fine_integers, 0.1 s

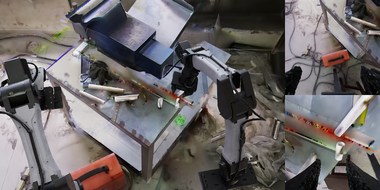R 361 -169 65, -2 21 -98, -40 -90 -19, 43. L 269 321 301, 46 0 -89, -1 -100 -1, 94. Camera -249 88 1106, 51 -9 -85, -17 -98 0
36062,-16865,6512,-28733,5923,990,4326,26902,32130,30072,-30466,175,-7389,9391

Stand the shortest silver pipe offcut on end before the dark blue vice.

35274,-17130,6029,-28788,6280,1720,4420,26897,32128,30078,-30465,178,-7390,9399
